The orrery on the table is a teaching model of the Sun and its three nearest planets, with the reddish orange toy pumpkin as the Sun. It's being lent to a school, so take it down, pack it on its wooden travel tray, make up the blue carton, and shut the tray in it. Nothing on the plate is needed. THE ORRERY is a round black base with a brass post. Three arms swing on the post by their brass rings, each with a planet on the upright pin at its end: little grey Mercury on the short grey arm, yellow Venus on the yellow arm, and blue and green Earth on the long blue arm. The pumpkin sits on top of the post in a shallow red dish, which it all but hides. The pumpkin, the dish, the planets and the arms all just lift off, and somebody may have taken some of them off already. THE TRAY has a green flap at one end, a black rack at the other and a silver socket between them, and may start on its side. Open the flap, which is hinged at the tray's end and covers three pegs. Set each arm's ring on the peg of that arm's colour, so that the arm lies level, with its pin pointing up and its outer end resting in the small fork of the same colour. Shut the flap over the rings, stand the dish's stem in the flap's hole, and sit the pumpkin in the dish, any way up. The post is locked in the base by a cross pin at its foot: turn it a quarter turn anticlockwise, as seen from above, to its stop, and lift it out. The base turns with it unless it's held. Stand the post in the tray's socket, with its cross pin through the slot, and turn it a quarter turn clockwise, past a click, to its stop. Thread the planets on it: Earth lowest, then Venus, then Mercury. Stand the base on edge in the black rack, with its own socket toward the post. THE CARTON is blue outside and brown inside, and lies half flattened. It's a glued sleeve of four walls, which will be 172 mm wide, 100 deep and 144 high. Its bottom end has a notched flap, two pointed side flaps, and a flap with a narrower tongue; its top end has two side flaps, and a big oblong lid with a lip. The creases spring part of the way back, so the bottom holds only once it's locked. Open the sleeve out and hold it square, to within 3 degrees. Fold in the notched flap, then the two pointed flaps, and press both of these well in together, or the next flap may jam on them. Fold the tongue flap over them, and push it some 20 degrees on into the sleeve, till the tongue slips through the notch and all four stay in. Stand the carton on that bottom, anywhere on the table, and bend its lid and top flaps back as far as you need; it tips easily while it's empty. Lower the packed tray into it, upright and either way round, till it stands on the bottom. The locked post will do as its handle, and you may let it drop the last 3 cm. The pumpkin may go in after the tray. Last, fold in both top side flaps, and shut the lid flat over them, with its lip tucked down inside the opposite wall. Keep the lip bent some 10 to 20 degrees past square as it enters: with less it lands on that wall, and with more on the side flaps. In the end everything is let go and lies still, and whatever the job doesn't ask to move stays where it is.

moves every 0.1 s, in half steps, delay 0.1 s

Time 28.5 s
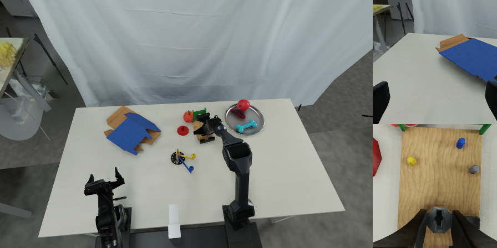C556 R535756404489593534596500529025 L411722328467524591594503533100

R500504498
R500504498
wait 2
R508502475498502500490
R514500453
R520500436496504500490
R523502424490506499490
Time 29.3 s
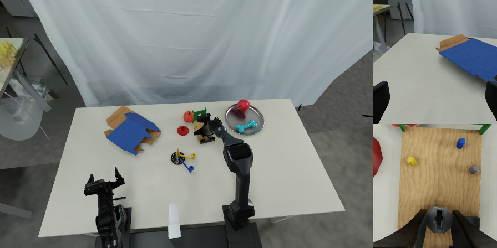C556 R535756402489592538596500529025 L411722328467524591594503533100

R523502428490506499490
R517502445490504499490
R516500453492504499490
R516500455490504497490
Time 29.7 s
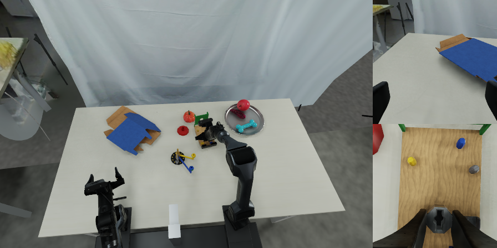C556 R537756395489592537596501527025 L411722328467524591594503533100

R516502453490504499490
R516502457490504499490
R514500459492504499490
R516500459492504499490
